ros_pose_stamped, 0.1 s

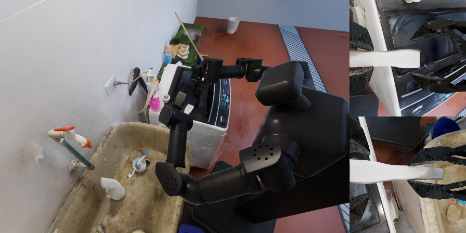R 456 -112 202, -3 38 -93, 100 8 1, 71. L 444 -22 198, 6 -60 -80, -100 -9 -1, 31. Camera 145 520 1018, 33 -51 -79, -83 -55 0
right_pose: {position: {x: 0.4556, y: -0.1124, z: 0.2020}, orientation: {x: -0.663, y: -0.723, z: -0.133, w: 0.140}}
right_gripper: {position: 0.0710}
left_pose: {position: {x: 0.4437, y: -0.0222, z: 0.1978}, orientation: {x: 0.697, y: -0.642, z: 0.238, w: 0.213}}
left_gripper: {position: 0.0306}

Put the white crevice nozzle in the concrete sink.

right_pose: {position: {x: 0.4544, y: -0.1149, z: 0.2077}, orientation: {x: -0.663, y: -0.723, z: -0.132, w: 0.141}}
right_gripper: {position: 0.0716}
left_pose: {position: {x: 0.4443, y: -0.0164, z: 0.2002}, orientation: {x: 0.698, y: -0.641, z: 0.239, w: 0.211}}
left_gripper: {position: 0.0000}
